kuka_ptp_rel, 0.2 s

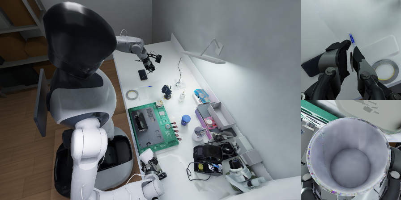R joints -111 -50 103 -99 23 48 68, 241 -260 60, 15 79 -60, -88 -16 -44, 94. L joints 44 -16 -44 -101 13 -8 -59, 449 371 203, 37 -20 -91, -47 -88 -1, 3. Camera 173 -505 1085, 17 55 -82, 96 -28 1

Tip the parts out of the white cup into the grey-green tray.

R: PTP_REL {A1 0.42, A2 2.05, A3 -1.40, A4 1.78, A5 3.11, A6 -1.10, A7 -0.26}
R: GRIP(52.7)
L: GRIP(0.0)
